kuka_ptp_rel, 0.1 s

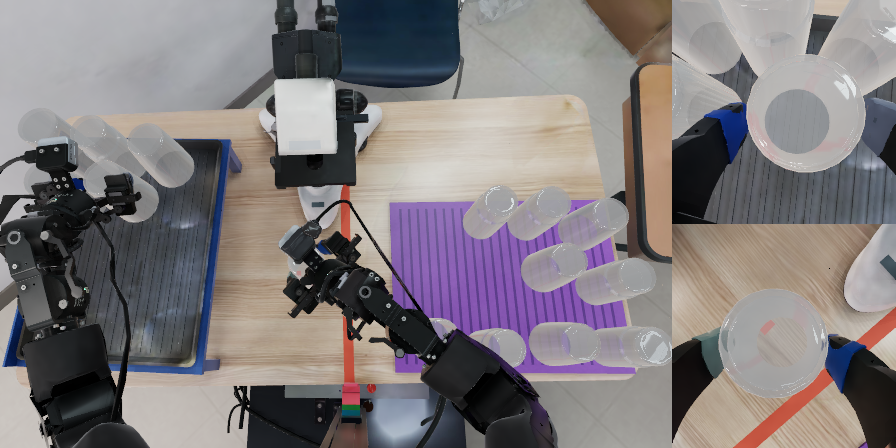R joints 25 9 -53 88 24 -3 -47, 293 73 124, 39 47 -79, 76 -65 -1, 60. L joints -31 -45 -2 67 -41 -11 55, 410 391 230, 69 7 -72, 10 -100 0, 66. Camera 141 -13 868, 29 4 -96, 0 -100 -5

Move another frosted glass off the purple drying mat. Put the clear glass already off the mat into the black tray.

R: PTP_REL {A1 0.00, A2 0.02, A3 0.02, A4 0.14, A5 0.02, A6 -0.02, A7 -0.12}
R: GRIP(45.4)
L: PTP_REL {A1 -0.01, A2 0.07, A3 0.07, A4 0.07, A5 0.02, A6 0.09, A7 0.03}
L: GRIP(50.2)
